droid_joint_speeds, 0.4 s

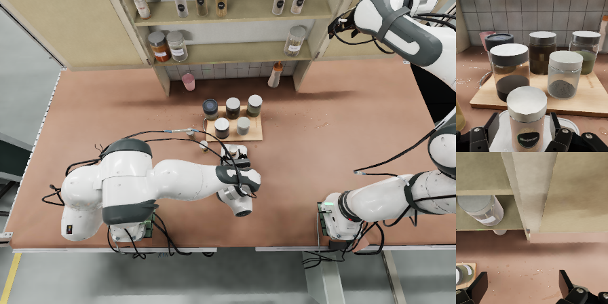R joints 19 -3 -11 -101 -3 118 8, 627 -434 475, 36 1 -93, 3 -100 0, 84. L joints -87 36 3 -116 77 111 -149, 281 7 91, 92 10 -38, 10 -99 -2, 65. Camera -92 24 1048, 36 1 -93, -1 -100 -1

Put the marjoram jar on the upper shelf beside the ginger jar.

[0.00, 0.00, 0.00, 0.00, 0.00, 0.00, 0.00, 0.00, 0.01, 0.01, 0.01, 0.01, 0.01, 0.02, 0.00, 0.71]
